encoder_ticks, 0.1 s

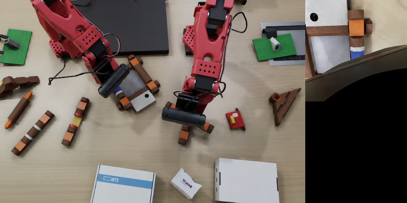R joints -49 -6 44 51 73, 106 -65 17, 2 1 -100, 50 -87 0, 19. L joints 15 16 2 71 -16, 219 132 47, 2 0 -100, -84 54 -2, 34. Camera 408 37 641, -36 1 -93, 4 100 -1
1494,1976,2546,2625,2883,19,2217,2226,2072,2858,1867,34

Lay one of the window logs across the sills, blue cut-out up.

1497,1991,2540,2626,2889,6,2216,2248,2095,2825,1870,34
